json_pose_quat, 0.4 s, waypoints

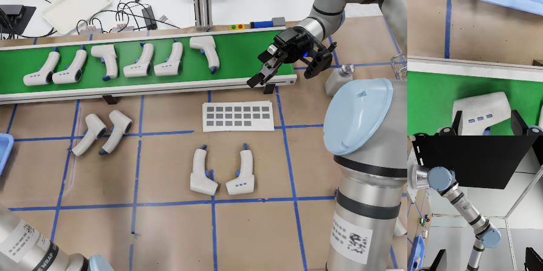R 546 -114 318, -65 75 14, 2 -16 99, 88. L 718 798 146, 14 0 -99, -10 99 -1, 57. Camera 178 -13 815, 40 4 -91, -3 -100 -5
{"right": {"position": [0.546, -0.114, 0.318], "rotation": [0.230, 0.256, -0.605, -0.718], "gripper": 0.088}, "left": {"position": [0.718, 0.798, 0.146], "rotation": [0.071, -0.052, 0.996, -0.001], "gripper": 0.057}}

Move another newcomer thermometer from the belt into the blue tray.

{"right": {"position": [0.545, -0.114, 0.318], "rotation": [0.233, 0.257, -0.606, -0.716]}, "left": {"position": [0.805, 0.782, 0.132], "rotation": [0.091, -0.013, 0.996, 0.002], "gripper": 0.056}}
